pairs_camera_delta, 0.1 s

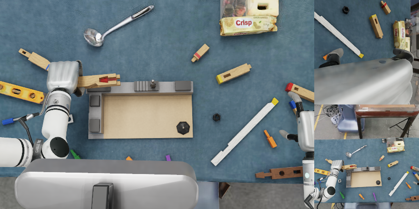R 375 30 956, -34 -35 87, 7 -93 -35, 106, tips 1 72 142, -5 164 144, -17 78 93, -35 75 87, -51 83 81. L -228 -68 1000, 33 11 94, -11 -98 15, 31, tips -1 89 122, 19 118 150, 18 80 75, 34 84 73, 51 87 68. Camera 1136, 0 -15 -99

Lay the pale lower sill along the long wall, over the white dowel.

R: thumb thumb_x=+0 thumb_y=+0 thumb_z=+0 | L: position x=+18 y=-3 z=+6 rotation rx=+0.1 ry=+0.5 rz=+1.2 grip=-31 thumb thumb_x=+0 thumb_y=+0 thumb_z=+1 index index_x=+0 index_y=+1 index_z=+0
